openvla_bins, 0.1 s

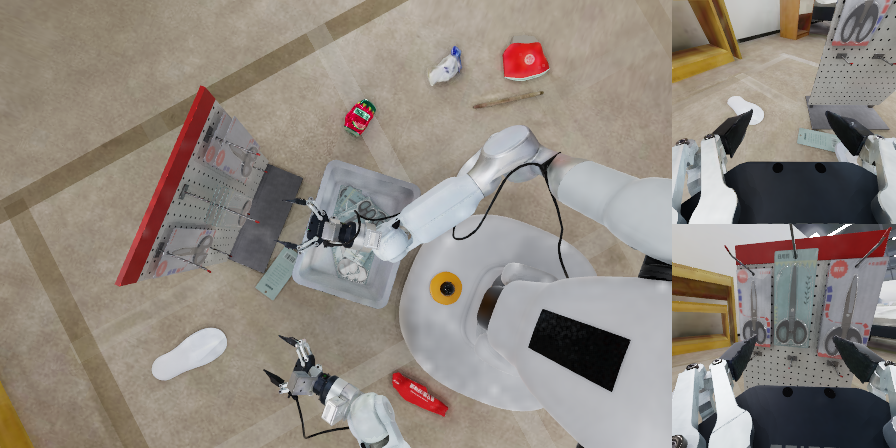R -140 -11 790, -96 -21 -20, 21 -98 -1, 95. L -168 337 861, -84 -32 44, 37 -93 4, 95. Camera 1184, 0 -4 -100

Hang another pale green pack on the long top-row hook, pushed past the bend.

131 126 131 128 131 127 254 128 128 128 128 128 128 254
